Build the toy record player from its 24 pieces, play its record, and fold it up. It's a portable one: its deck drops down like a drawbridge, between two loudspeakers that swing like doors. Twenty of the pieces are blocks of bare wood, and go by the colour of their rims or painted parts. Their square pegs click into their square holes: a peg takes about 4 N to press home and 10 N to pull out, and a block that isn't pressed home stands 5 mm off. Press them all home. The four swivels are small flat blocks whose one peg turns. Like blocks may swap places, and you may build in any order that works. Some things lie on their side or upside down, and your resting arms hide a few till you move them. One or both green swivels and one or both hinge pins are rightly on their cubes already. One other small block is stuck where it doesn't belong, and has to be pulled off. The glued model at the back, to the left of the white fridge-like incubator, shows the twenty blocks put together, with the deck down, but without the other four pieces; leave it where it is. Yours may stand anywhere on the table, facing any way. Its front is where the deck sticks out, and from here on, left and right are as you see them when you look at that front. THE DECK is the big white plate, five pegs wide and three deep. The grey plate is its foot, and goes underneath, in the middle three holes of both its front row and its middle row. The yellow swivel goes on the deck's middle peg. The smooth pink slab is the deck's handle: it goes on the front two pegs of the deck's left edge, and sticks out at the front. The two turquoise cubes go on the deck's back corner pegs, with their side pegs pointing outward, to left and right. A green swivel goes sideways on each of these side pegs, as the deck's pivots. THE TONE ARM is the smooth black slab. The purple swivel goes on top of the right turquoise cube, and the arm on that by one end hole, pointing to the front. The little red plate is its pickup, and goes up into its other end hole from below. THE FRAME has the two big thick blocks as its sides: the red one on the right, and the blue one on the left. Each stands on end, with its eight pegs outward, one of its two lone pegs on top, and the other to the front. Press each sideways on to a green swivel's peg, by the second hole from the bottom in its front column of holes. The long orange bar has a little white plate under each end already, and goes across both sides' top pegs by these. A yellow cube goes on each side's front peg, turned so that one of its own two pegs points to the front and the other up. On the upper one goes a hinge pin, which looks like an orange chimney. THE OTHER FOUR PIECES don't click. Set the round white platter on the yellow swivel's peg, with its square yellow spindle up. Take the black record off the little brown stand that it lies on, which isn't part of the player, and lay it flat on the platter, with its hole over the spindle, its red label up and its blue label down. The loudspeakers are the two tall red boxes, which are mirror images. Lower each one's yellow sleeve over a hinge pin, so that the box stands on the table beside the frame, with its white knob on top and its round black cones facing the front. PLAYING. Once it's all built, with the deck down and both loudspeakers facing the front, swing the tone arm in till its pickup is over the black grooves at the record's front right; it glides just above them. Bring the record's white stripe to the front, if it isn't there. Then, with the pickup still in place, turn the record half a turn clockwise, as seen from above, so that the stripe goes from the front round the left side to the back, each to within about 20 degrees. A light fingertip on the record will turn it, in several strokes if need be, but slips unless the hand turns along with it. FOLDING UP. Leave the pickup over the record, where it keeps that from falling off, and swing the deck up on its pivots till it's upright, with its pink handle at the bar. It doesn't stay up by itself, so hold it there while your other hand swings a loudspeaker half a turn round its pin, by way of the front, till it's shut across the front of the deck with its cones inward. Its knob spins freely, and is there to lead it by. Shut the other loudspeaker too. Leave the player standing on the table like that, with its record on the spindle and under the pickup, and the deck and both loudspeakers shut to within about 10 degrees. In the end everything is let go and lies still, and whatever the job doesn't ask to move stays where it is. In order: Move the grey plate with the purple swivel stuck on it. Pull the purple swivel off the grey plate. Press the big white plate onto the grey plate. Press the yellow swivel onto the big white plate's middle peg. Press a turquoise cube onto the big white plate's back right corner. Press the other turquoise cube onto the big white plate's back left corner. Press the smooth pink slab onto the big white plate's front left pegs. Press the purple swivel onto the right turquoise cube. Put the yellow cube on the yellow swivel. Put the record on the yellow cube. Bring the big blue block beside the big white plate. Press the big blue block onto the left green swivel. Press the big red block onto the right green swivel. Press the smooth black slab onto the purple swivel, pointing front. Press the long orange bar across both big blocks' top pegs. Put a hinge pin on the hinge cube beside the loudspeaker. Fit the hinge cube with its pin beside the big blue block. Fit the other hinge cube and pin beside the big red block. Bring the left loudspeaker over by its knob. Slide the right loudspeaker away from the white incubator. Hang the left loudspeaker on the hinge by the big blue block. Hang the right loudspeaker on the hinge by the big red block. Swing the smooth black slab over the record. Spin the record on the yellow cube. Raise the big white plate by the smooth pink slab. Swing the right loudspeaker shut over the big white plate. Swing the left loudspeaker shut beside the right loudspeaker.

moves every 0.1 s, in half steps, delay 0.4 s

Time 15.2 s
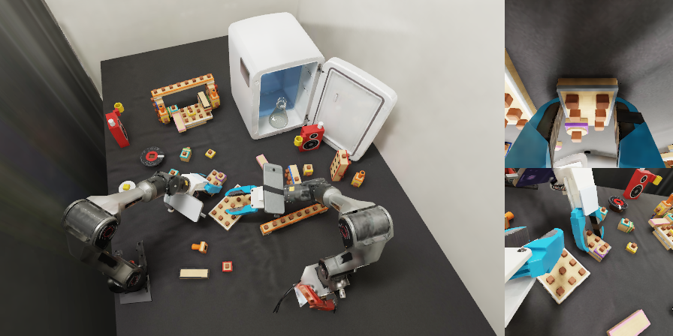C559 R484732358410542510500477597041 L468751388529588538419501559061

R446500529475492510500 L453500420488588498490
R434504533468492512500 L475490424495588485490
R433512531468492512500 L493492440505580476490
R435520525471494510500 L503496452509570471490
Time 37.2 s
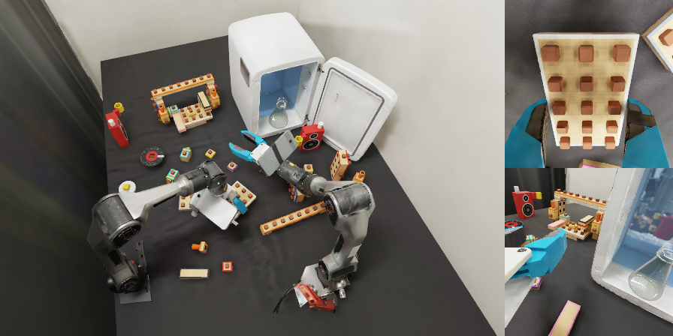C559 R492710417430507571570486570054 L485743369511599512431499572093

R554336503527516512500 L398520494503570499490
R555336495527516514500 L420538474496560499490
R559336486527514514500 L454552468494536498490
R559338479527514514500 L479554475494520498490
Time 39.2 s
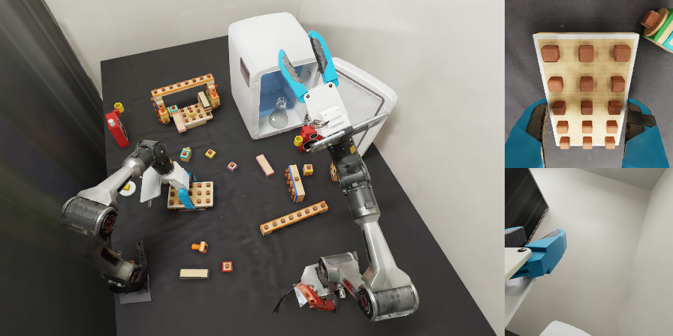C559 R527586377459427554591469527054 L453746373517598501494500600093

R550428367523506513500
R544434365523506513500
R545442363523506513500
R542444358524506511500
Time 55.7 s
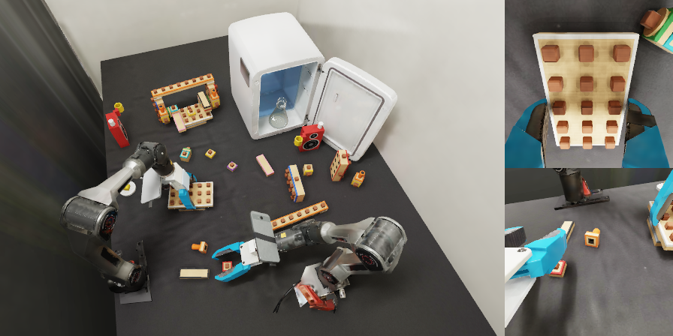C559 R477736305409538481484512598054 L453748373517598502495499600093

hold
hold
hold
hold
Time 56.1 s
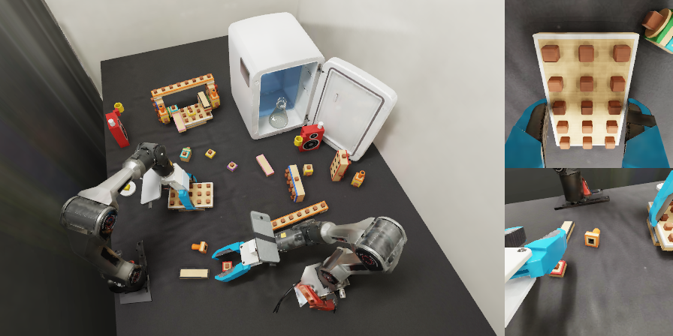C559 R477736305409538481484512598054 L453749373518598502494499600093

hold
L503506499
L504510500497500501490
L499520502499500504490
L494532504
L492542505498500506490
L489552507497502507490
L486560508497502509490
L485570507498502510490
L484574509498502510490
L481582510498502512490
L482578513500502511490
L482576513500502511490
L482574513500502511490
L482572513500502511490
L500500500500500500490
L500500500
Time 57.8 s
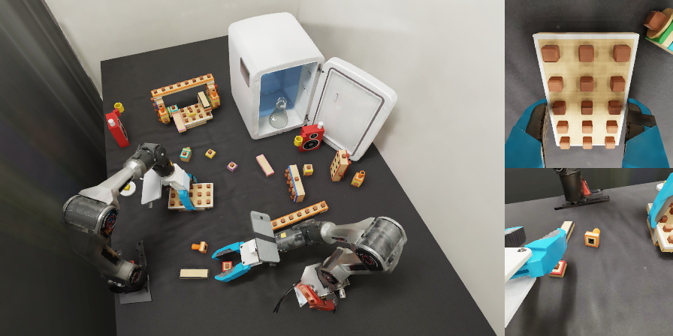C559 R477736305409538481484512598054 L453750373518598502494499600093

L498510499
L498510499
L500478500
L501446503
L539428517504496500490
L578418531509492499490
L616440526509490499490
L636468512503490497490
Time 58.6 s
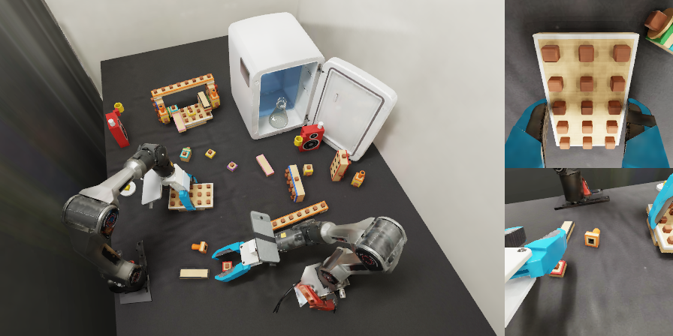C559 R477736305409538481484512598054 L453749373518598501495500600093

L621508490496490500490
L599532480493492502490
L558546481495496502490
L527550491499498504490
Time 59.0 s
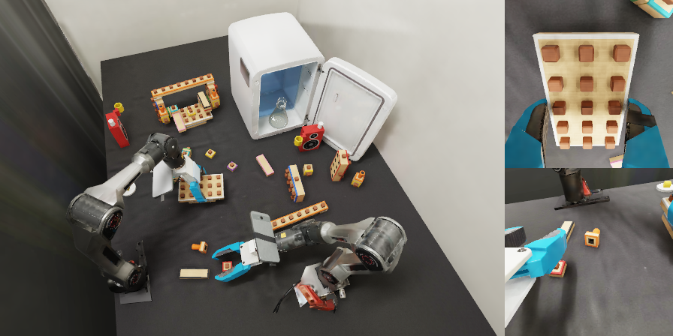C559 R477736305409538481484512598054 L471740377519598505490497599093

L512540502
L505532504
L504516506
L504508506
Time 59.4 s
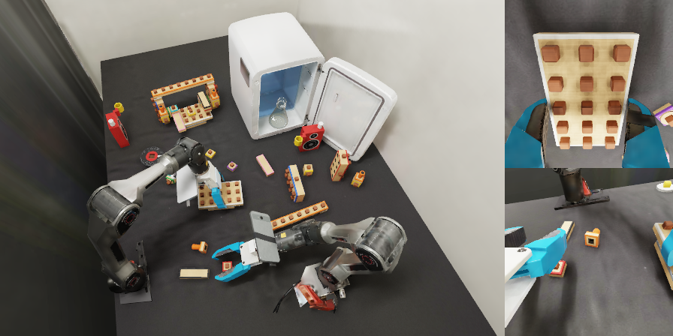C559 R477736305409538481484512598054 L480748373517599500488502599093

L504508506
L504508506
L504508506
L504508506
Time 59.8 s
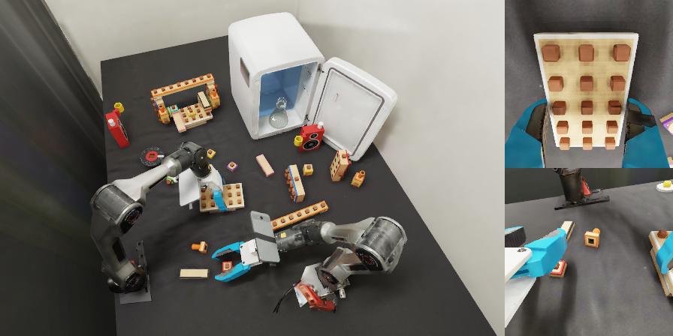C559 R477736305409538481484512598054 L480750372516599500488502599093

L504508506
L504508506
L504508506
L504508506
L504508506
L504508506
L504508506
L500508500500500500527
L496510494497500503527
L496510494497500503523
L495502492
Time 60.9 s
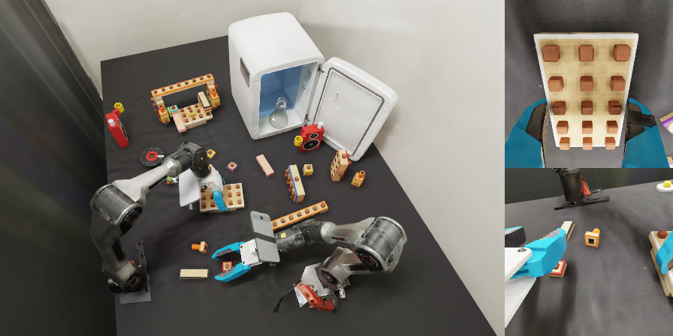C559 R477736305409538481484512598054 L480750372516599501488501599094

L496498494
L496496494
L496496492
L496494494
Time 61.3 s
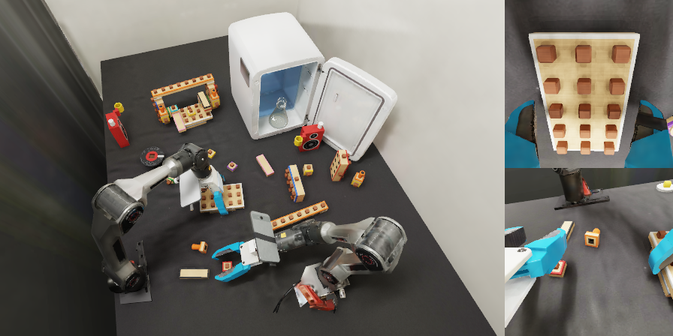C559 R477736305409538481484512598054 L481752373516599500487502599119

L498494495
L497494497
L498494499
L499496502
L501496503
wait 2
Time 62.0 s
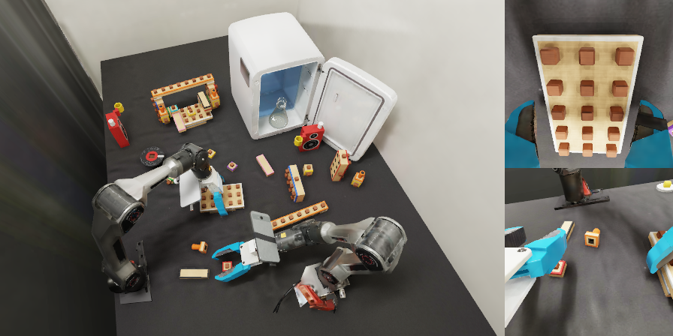C559 R477736305409538481484512598054 L480752372515599499487503599119

hold
hold
R506508536508512496500 L499470504501500498492
R513516575517524494500 L495440509503500497492
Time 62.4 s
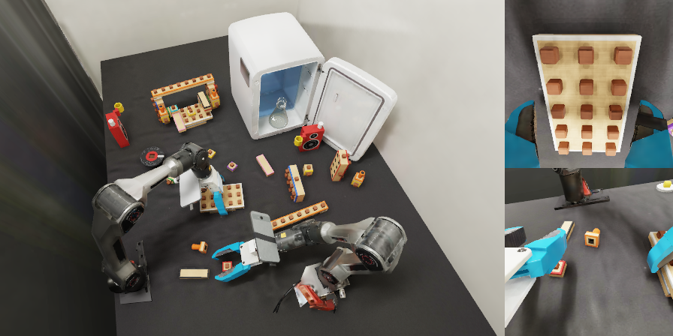C559 R477736305409538481484512598054 L480752372515599499487503599119

R528524619528538487500 L493420547509484493500
R544530651534550483500 L492412585515466489500
R564524665536554479500 L476432621515442489500
R579520666536556477500 L458452640513426488500
R596508660536556477500 L440476644509418486500
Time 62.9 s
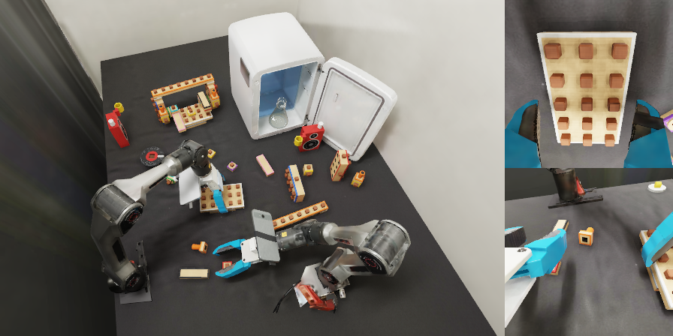C559 R478737313409541492493505600054 L481745373517599501487501599111

R608502651534554477500 L430494642506414485500
R620490643533554476500 L432506637506420485500
R628482633531554475500 L435510629508428484500
R638472622531552475500 L447522608507442486500
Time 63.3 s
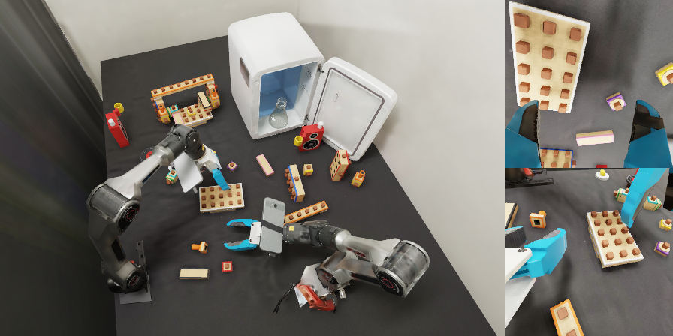C559 R491739341418548532525480595054 L475735396520597517448496585111

R644462618531552475500 L455534592509454488500
R648452607527554478500 L476542566505472491500
R654446596527554478500 L488546544504484495500
R661442584525554479500 L495534526503492497500
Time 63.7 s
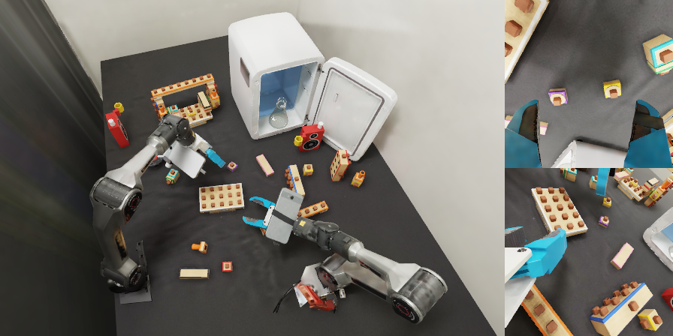C559 R510736362438549561546460579054 L464738415518595526419499559111

R666440575523554479500 L497520514
R670438559521554478500 L495512509
R672436549519554477500 L495508507
R675438533517556477500 L496508505
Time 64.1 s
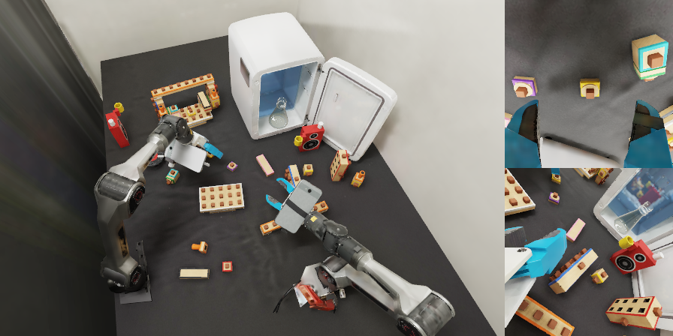C559 R530729376461545580560446559054 L463743421518594530415500552111

R679436524516556474500 L494510504
R675442512514556475500 L494508504
R668446501511554476500 L497506503
R646456493508548479500
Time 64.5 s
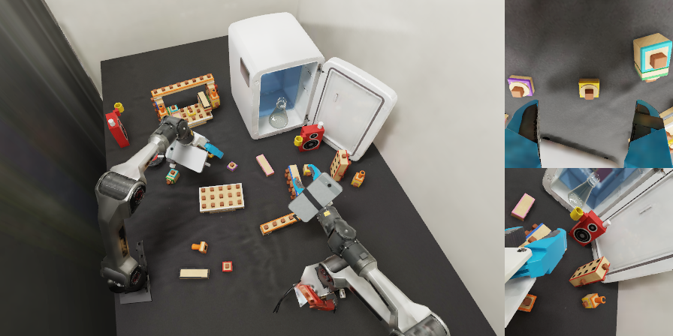C559 R556720384491538592568435534054 L463743421518594530414500551111

R628464488504542482500
R603474487501534485500
R584484487497528486500
R552490492498518489500
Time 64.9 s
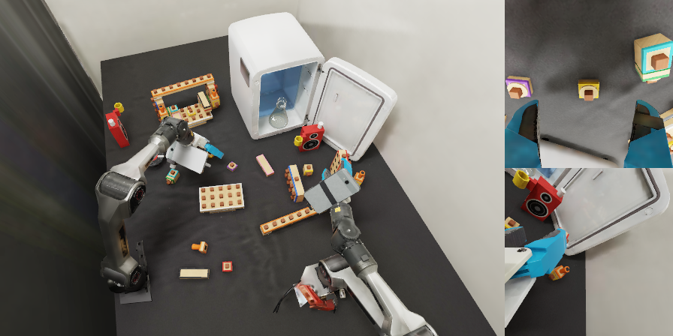C559 R582712385521531593566426510054 L463744422518594531414500551111

R532494495497510490500
R520494499498506493500
R513498500498502495500
R510498502498502495500
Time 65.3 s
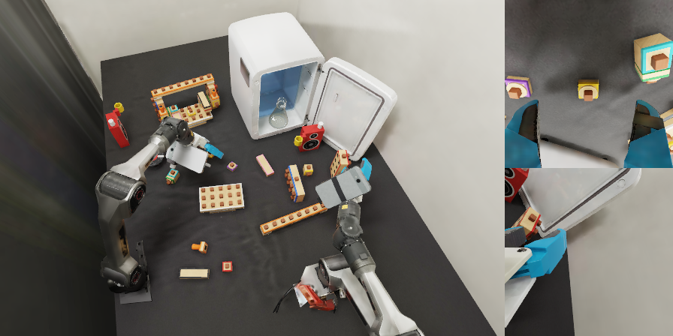C559 R594710384536529589563423500054 L463744422518594531414500551111

R508498501498502495500
R503498503
R501496503
R502496501
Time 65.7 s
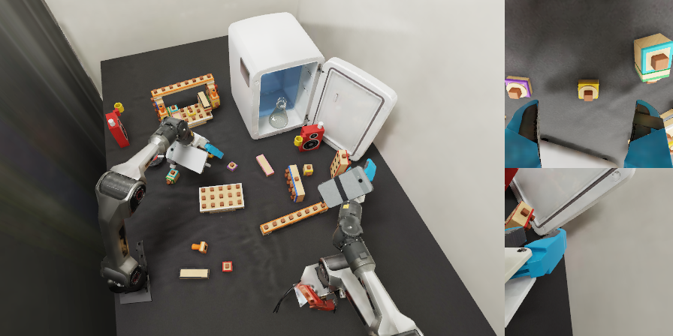C559 R597709383539529587563422498054 L463744422518594531414500551111

hold
hold
hold
hold
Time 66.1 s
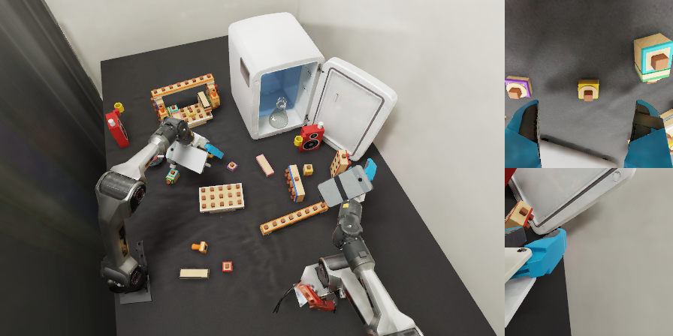C559 R597709384539529587562421498054 L463744422518594531414500551111

hold
L503512503500500500460
L505524504500502500460
L507532505500502500460
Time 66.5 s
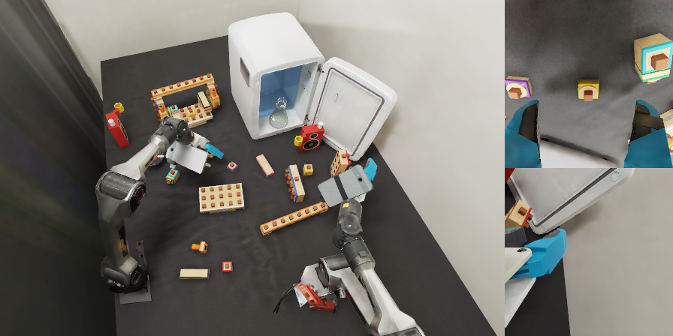C559 R597709383539529587562421498054 L463744422518594531414500551111

L507536505500502500480
L506530507502502501493
L505526508
L506520507
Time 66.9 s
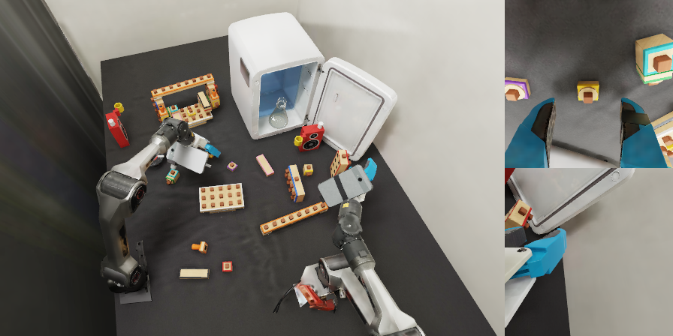C559 R597709383539529587562421498054 L463747422518594530414500551064

L505516504
L506508502
L504502501
L504500500
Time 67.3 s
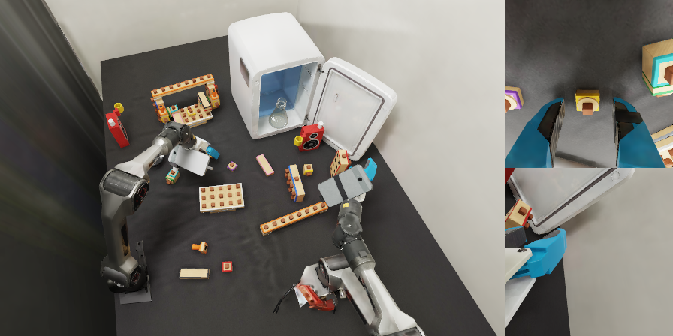C559 R597709383539529587562421498054 L463752423518594531414500550057

L504498500
L504498500
L504498500
L504498500
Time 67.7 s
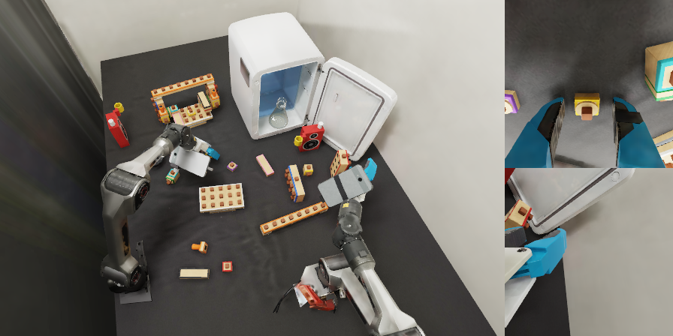C559 R597709383539529587562421498054 L463753423518594531414500551057

L504498500
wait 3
L500500500500500500460
L499500502500500500460
L499500502500500500460
L499498502500500500472
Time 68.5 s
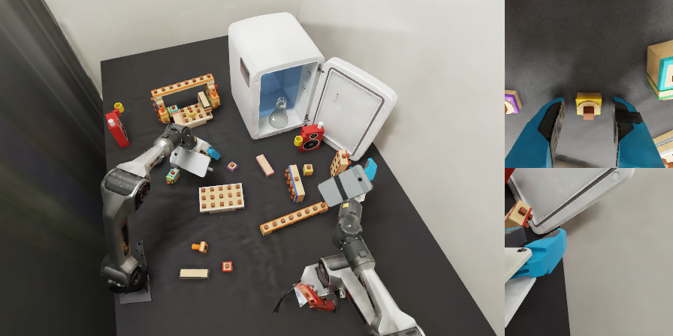C559 R597709383539529587562421498054 L464753423518593531414500551050

L500500500500500500472
L499500502500500500472
hold
hold
